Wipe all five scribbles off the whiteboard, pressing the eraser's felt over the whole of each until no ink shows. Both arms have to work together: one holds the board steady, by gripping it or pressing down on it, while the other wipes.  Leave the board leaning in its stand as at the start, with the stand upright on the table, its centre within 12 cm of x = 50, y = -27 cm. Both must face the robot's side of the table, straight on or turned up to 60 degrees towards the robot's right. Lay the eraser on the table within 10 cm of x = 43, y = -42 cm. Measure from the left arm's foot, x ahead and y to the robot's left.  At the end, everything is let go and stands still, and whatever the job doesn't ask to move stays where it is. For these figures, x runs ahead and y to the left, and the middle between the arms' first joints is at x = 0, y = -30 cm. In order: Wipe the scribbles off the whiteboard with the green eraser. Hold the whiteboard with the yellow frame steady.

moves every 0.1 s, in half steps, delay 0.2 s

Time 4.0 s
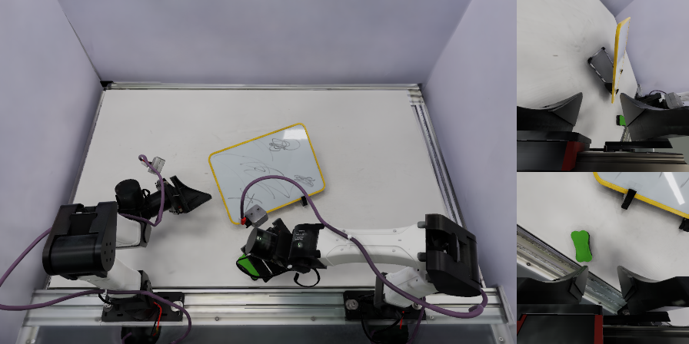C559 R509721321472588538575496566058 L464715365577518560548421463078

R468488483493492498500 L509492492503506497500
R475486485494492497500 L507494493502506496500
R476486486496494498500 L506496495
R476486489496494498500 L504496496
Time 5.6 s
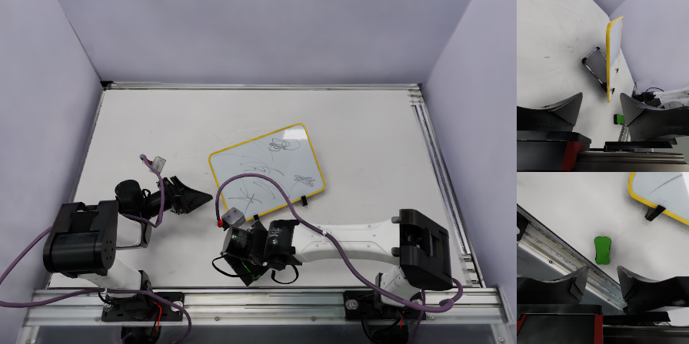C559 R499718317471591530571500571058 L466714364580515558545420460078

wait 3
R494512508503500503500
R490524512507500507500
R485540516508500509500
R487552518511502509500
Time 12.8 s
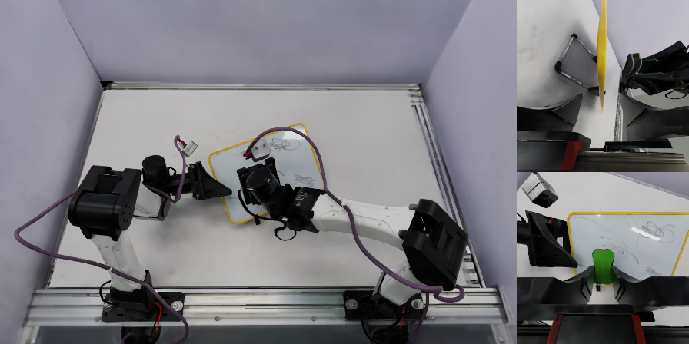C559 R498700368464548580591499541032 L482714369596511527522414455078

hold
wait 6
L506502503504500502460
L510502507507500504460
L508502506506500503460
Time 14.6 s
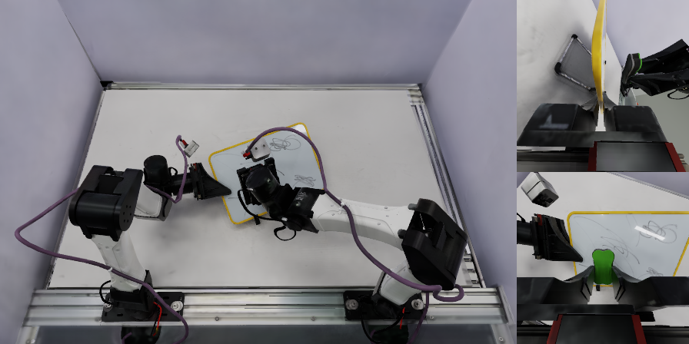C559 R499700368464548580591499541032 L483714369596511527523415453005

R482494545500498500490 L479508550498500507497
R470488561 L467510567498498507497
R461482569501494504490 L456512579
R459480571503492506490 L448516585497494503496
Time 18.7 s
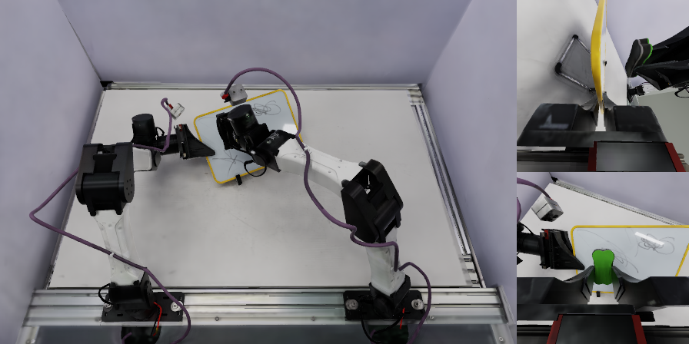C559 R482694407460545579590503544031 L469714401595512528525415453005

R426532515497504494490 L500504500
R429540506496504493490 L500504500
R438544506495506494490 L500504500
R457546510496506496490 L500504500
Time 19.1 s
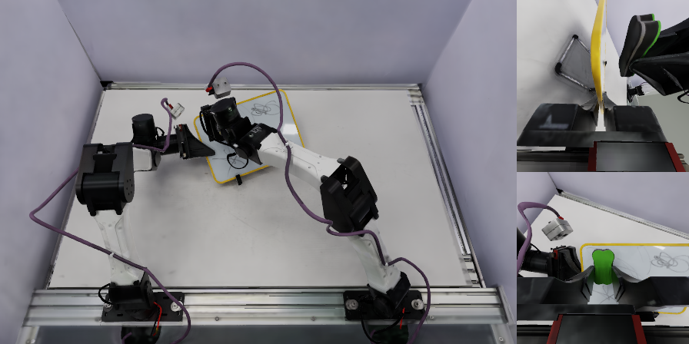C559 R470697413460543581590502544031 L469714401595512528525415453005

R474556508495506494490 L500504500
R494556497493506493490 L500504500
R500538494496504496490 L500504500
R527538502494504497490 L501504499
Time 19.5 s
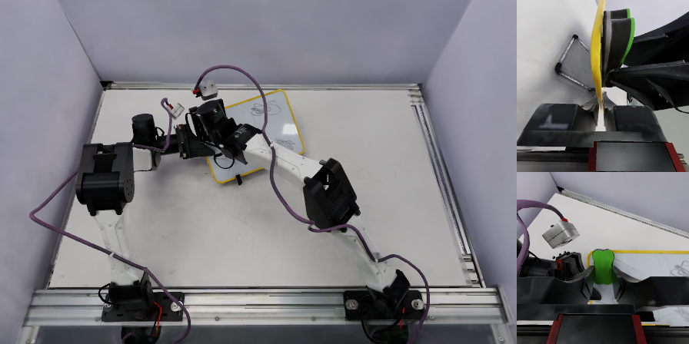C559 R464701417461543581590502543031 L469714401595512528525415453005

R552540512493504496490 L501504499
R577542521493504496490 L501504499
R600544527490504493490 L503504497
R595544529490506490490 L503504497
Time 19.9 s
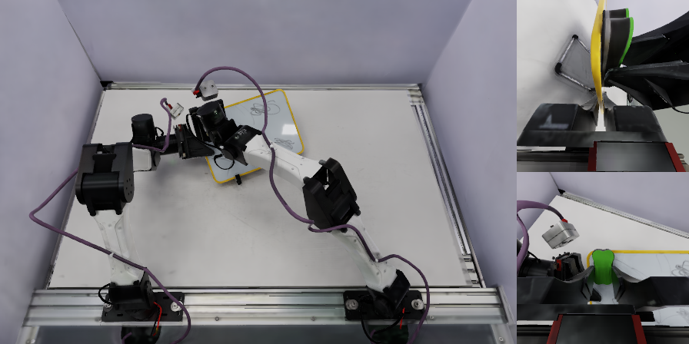C559 R465701417458541581590504544031 L469714401595512528525415453005

R604544535491506487490 L503504497
R605546533491504487490 L503504497
R590548520492502486490 L503504497
R604548526491504484490 L503504497
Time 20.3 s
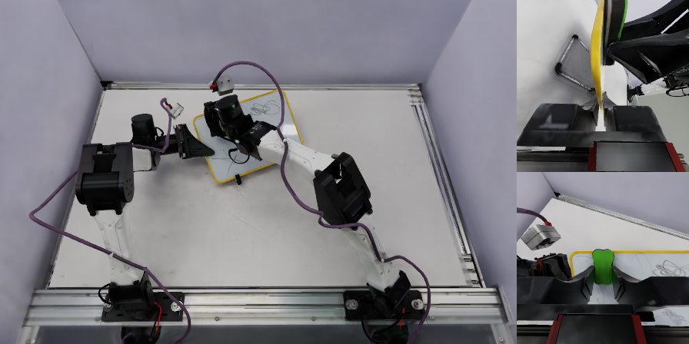C559 R474700422458541581590506544031 L469714401595512528525415453005

R609550529491506484490 L503504497
R593552520489504485490 L503504497
R602552525489506485490 L503504497
R605554525489504485490 L503504497
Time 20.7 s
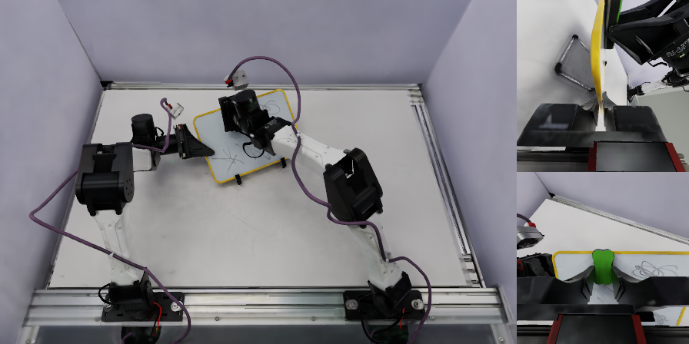C559 R485700426458541581590506544031 L469714401595512528525415453005

R591554516489504485490 L503504497
R603556519489504485490 L503504497
R608556522488504484490 L503504497
R592558513488504484490 L503504497
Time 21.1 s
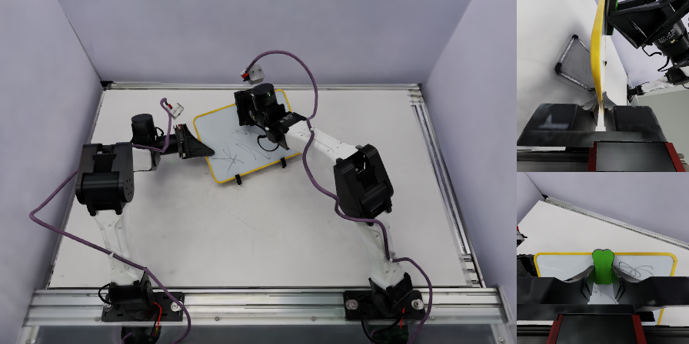C559 R494700431458540581590506543031 L469714401595512528525415453005

R601558517488506484490 L503504497
R608560519488506484490 L501504499
R592560510486504485490 L503504497
R600566505486504485490 L503504497
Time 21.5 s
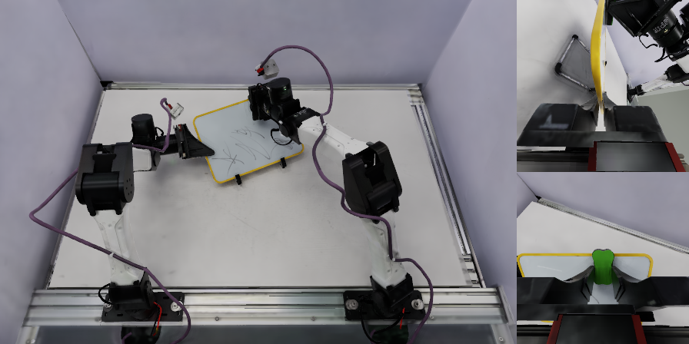C559 R504699436458540581590505544031 L469714401595512528525415453005

R604572493485504487490 L503504497
R589588460484502485490 L503504497
R574598436482504487490 L503504497
R547590436482502487490 L503504497
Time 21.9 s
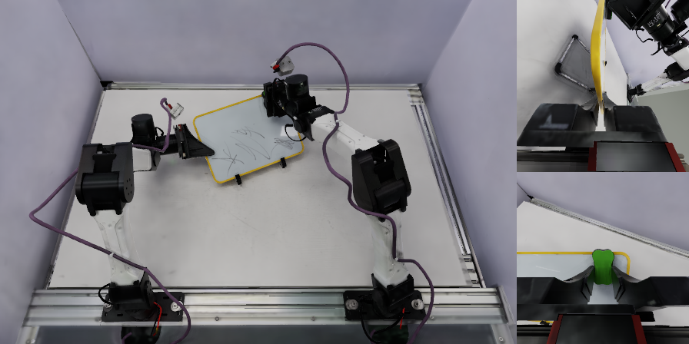C559 R517702438460540582590504542031 L469714401595512528525415453005

R529586432482500490490 L503504497
R522580433482500490490 L503504497
R522586424480500491490 L503504497
R519580436479502489490 L503504497
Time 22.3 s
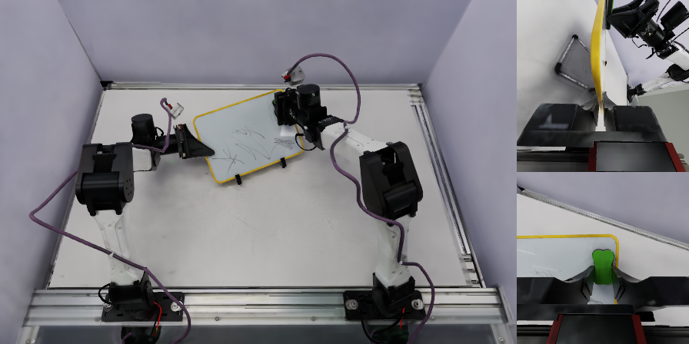C559 R521705433460540582591503542031 L469714401595512528525415453005

R520574443480502491490 L503504497
R517572445480502491490 L503504497
R518574440480502491490 L503506497
R516572441480502491490 L503504497
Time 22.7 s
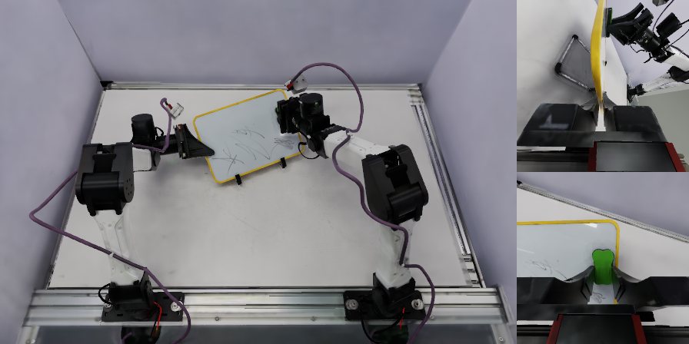C559 R523708429461541582591503542031 L469714401595512528525415453005

R513570444480500491490 L503506497
R512568445480500491490 L503504497
R510568444480500491490 L503506497
R510570444479500492490 L503506497
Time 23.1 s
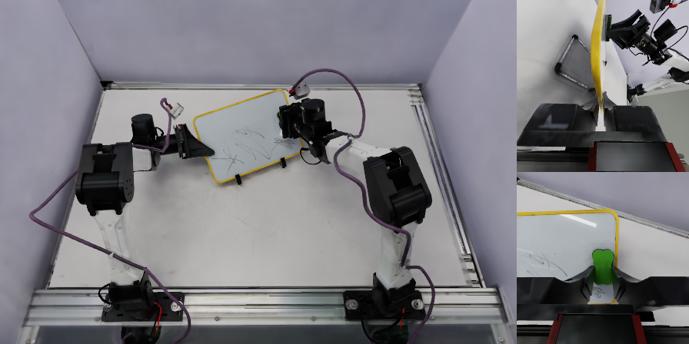C559 R524710426462541583591502541031 L469714401595512528525415453005

R509566448480500491490 L503506497
R506562451480500491490 L503504497
R506560453479500492490 L503506497
R506560453478500491490 L503506497
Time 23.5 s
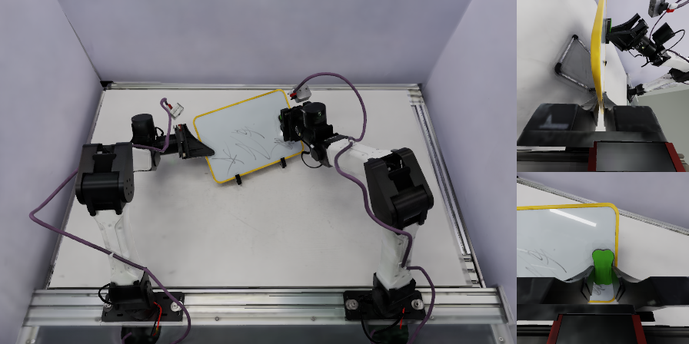C559 R525711425462541583591502541031 L469714401595512528525415453005

R500500500500500500490 L503506497
L503504497
L503506497
L503506497
L503506497
L503506497
L501506499
L503504497
L503506497
L503506497
L503506497
L503506497
R502506490 L503504497
R503514483497500497490 L503506497
R507526466496500496490 L503506497
R510538449492500494490 L503506497
R508548432490500493490 L503506497
R501550428489500491490 L503506497
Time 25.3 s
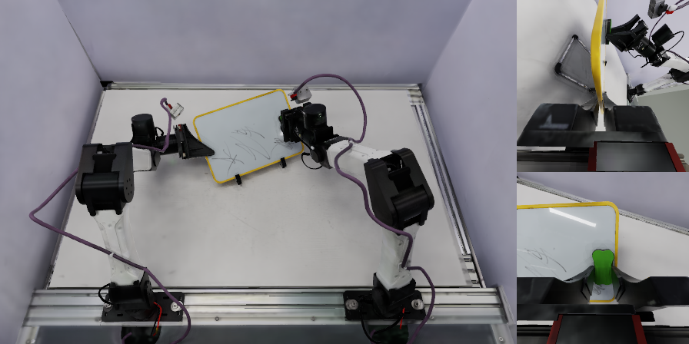C559 R526713423462541583591502541031 L469714401595512528525415453005

R470538433493500493490 L503506497
R444528437495500494490 L503504497
R421516445 L503504497
R410512445 L504506499
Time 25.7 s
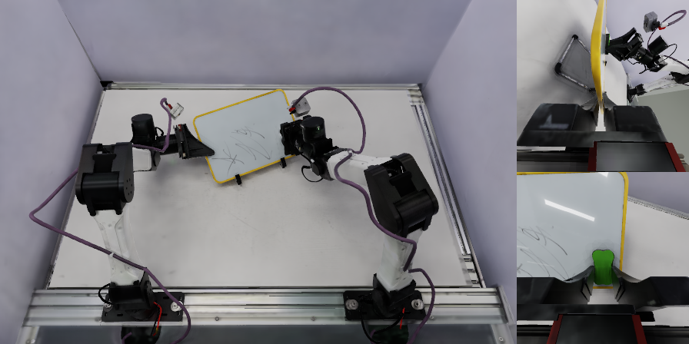C559 R524717415465545582592498540031 L469714402595512528525415453005

R435512460 L504506499
R439512467497504503490 L504506499
R437510477498506504490 L504504499
R444506487500506503490 L504504499
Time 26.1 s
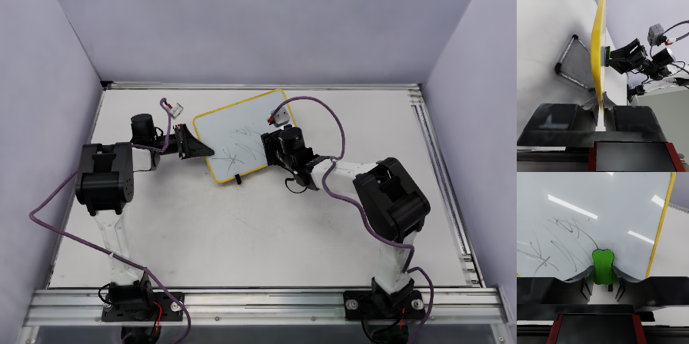C559 R511718407462546580590498544031 L468714402595512528525415453005

R427502481500504506490 L504504499
R422504475 L504504499
R436506475 L506506497
R429510471 L504506499
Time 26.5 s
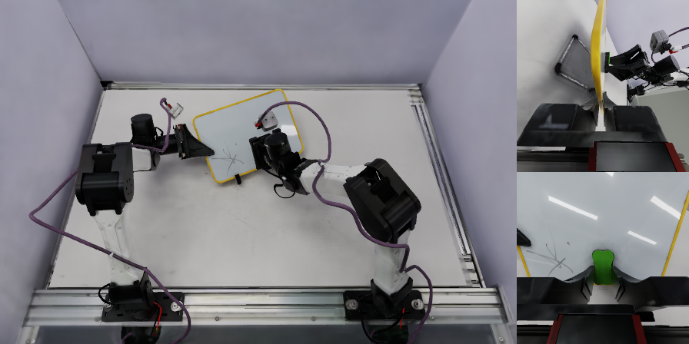C559 R502718404463544582591497542031 L468714402595512528525415453005

R428514467 L504504499
R441514475496504501490 L504504499
R432514468 L504506499
R428518464496504501490 L504506499
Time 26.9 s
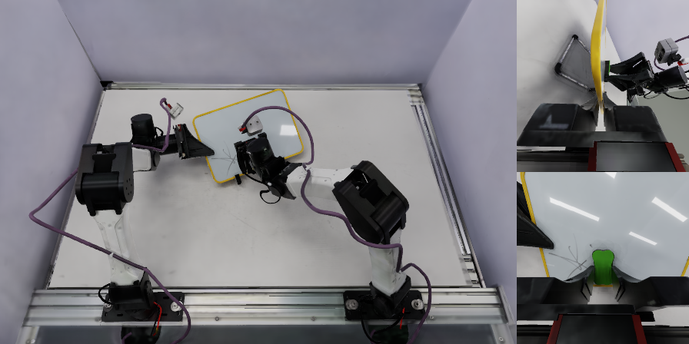C559 R491718400463544582591498542031 L468714402595512528525415453005

R443516471496504501490 L504504499
R433518464496502501490 L506504497
R431524458494502500490 L506504497
R444522470494504500490 L506504497
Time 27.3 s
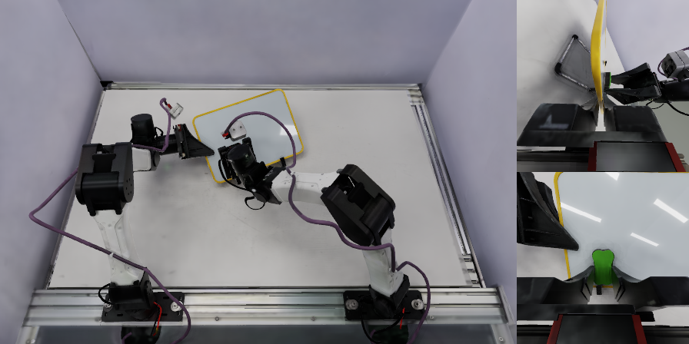C559 R482718396462543582590498543031 L468714402595512528525415453005

R447522467493504501490 L506504497
R456526467493504501490 L504504499
R492522491494504500490 L504504499
R524520508 L504504499
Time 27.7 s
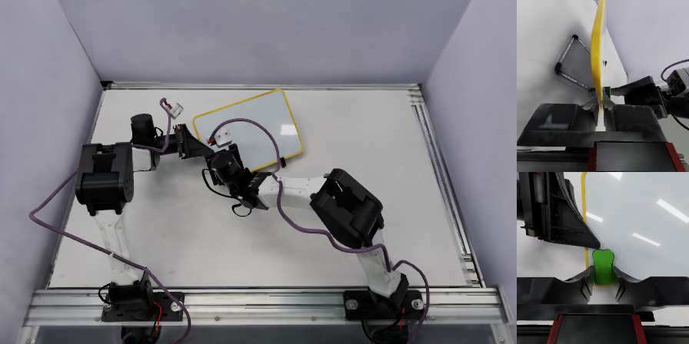C559 R474718392463543582591497542031 L468714402595512528525415453005

R556516527 L506504497
R575516536 L504504499
R585506555494502497490 L504504499
R584496572497506494490 L506504497
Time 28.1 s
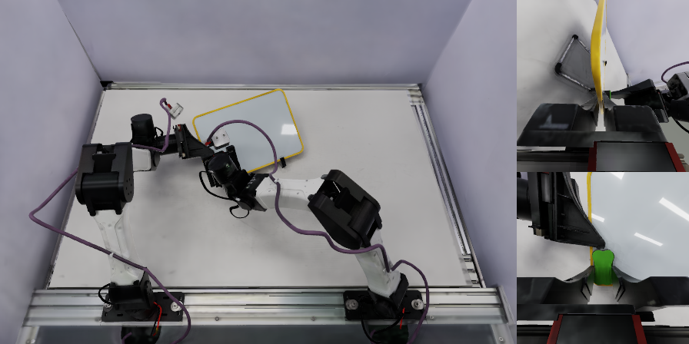C559 R474718392460543581590501544031 L468714402595512528525415453005

R550484577499506493490 L506504497
R520476574499506490490 L504504499
R520472580499506490490 L506504497
R523478574497502491490 L506504497
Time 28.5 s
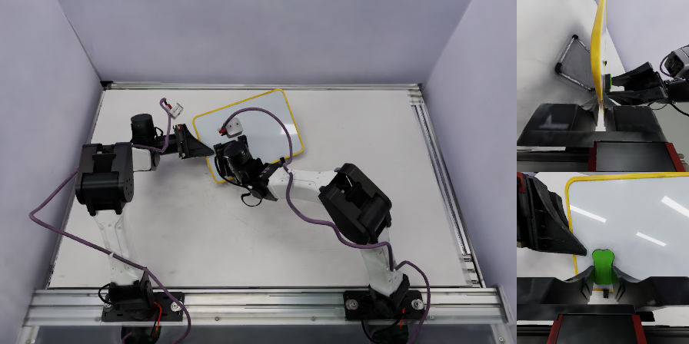C559 R480714401461543581590502543031 L468714402595512529525415453005

R555500558496500493490 L506504497
R578512551496500493490 L506504497
R568516535497500494490 L506504497
R585518535499502493490 L504504496
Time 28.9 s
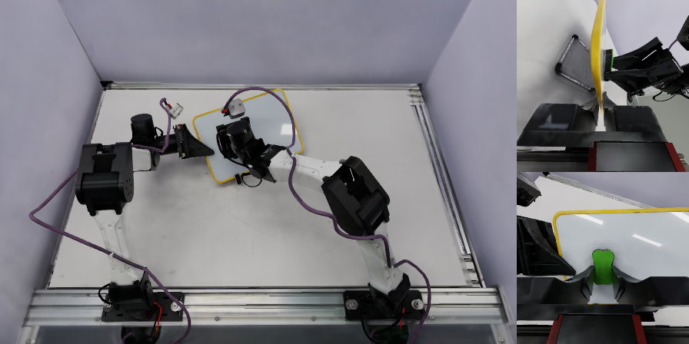C559 R483710411460543581590502543031 L468714402595512529525415453005

R594520536497506491490 L504504496
R595520534497506491490 L504504496
R580520527499506490490 L504504496
R571520521499506490490 L504504496
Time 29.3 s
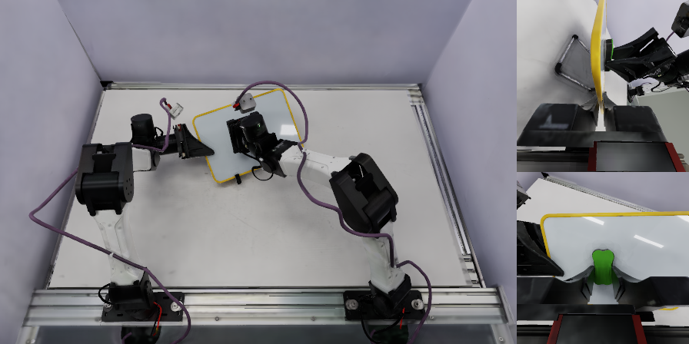C559 R491709414459543581590503544031 L468714402595512529525415453005

R562522516497504491490 L504504496
R560522515497504491490 L504504496
R560520515497504491490 L504504496
R560520515497506491490 L504504496
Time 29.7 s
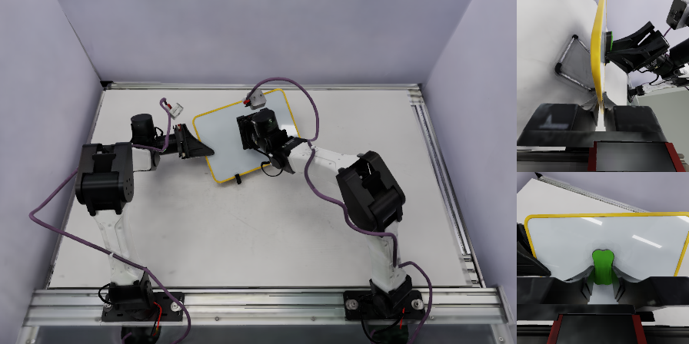C559 R496709417459543581590502544031 L468714402595512529525415453005

R556520513497506491490 L506504497
R553520513497506491490 L504504496
R553520513497506491490 L504504496
R551520510497506491490 L504504496
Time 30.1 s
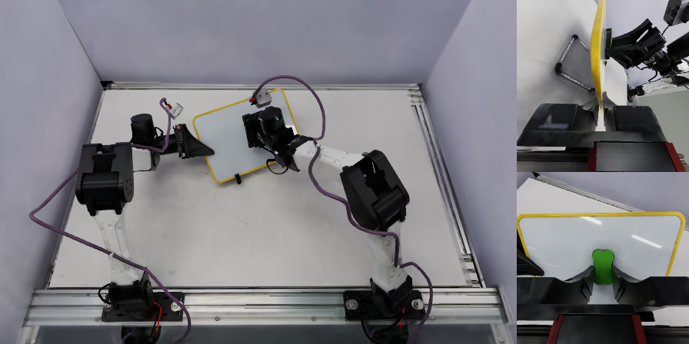C559 R499709418459543580590502544031 L468714402595512529525415453005

R546520509497506491490 L504504496
R544520506497506491490 L506504497
R539518504497506491490 L504504496
R538518503497506494490 L504504496
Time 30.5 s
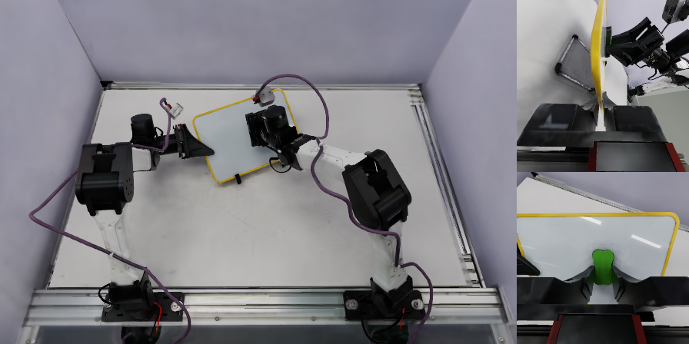C559 R501709419459543580590502544031 L468714402595512529525415453005

R500500500500500500490 L504504496
L506504497
L504504496
L504504496
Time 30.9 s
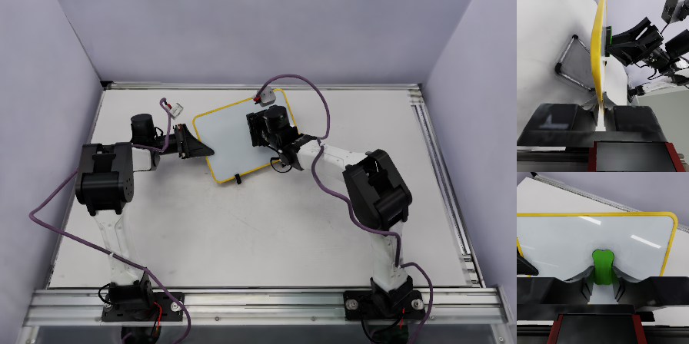C559 R501709419459543581590502544031 L468714402595512529525415453005

L504504496
L504504496
L506504497
L504504496
L506504497
L504504496
L504504496
L504504496
R503488492493502496490 L504504496
R509476483488504493490 L504504496
R527468464476506484490 L504504496
R546458449468508481490 L506504497
R561470437467506482490 L504504496
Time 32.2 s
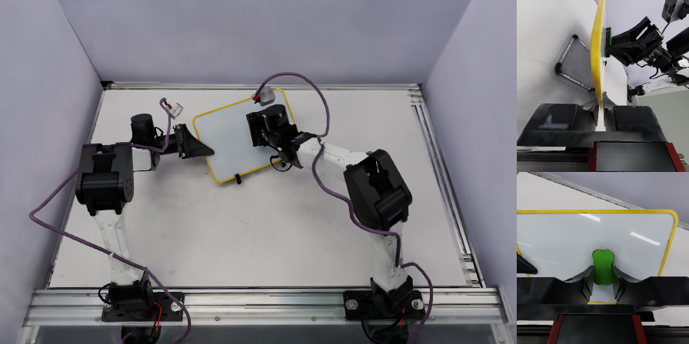C559 R503710418462550578590500543031 L468714402595512529525415453005

R572480433469506488490 L504504496
R576496437473504492490 L504504496
R577514439473504492490 L504504496
R578530437472502493490 L506504497
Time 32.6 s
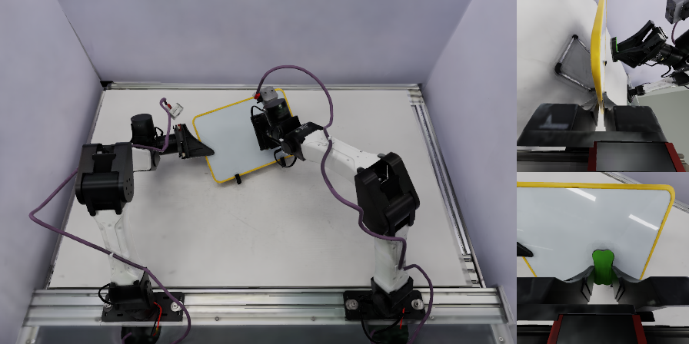C559 R511708410470565570591497542031 L468714402595512529525415453005

R571534436472500493490 L506504497
R569530436473498495490 L506504497
R567524437476498495490 L504504496
R566522441477496496490 L506504497
